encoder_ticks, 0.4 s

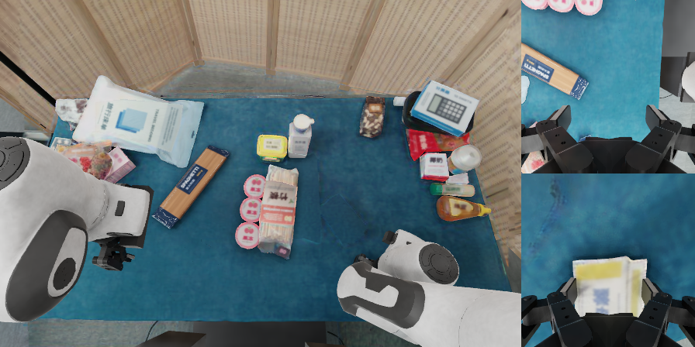R joints 8 5 -16 -170 13 175 -42, 300 -316 15, -1 0 -100, -41 -91 1, 70. L joints 1 -40 -1 -154 -1 113 44, 326 246 300, -2 -1 -100, -100 -2 2, 85. Camera 243 -10 879, 36 3 -93, 7 -100 0
2140,2108,1867,110,2198,4041,1573,70,2056,1590,2041,296,2038,3329,2549,85

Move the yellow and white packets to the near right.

2140,2108,1867,110,2198,4041,1573,85,2070,1661,2025,298,2028,3401,2463,85
